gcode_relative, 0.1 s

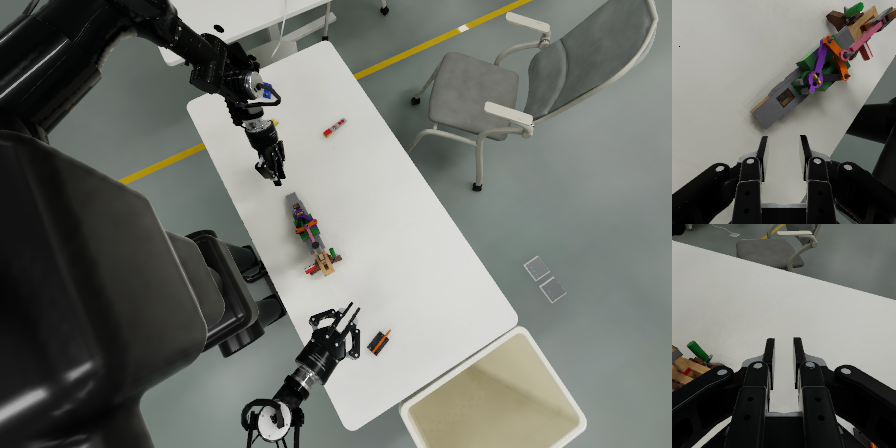R 291 -203 191, 83 37 -42, 43 -90 5, 17. L 276 212 114, -8 -55 -83, -59 -64 48, 33. Camera 280 -142 846, 11 21 -97, 89 -46 0

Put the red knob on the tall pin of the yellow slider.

T1 G91 G1 X0.0 Y0.0 Z0.0 A0.0 B0.0 C0.0 S16.8
T2 G91 G1 X-0.7 Y10.7 Z-3.1 A2.0 B2.1 C2.9 S32.6
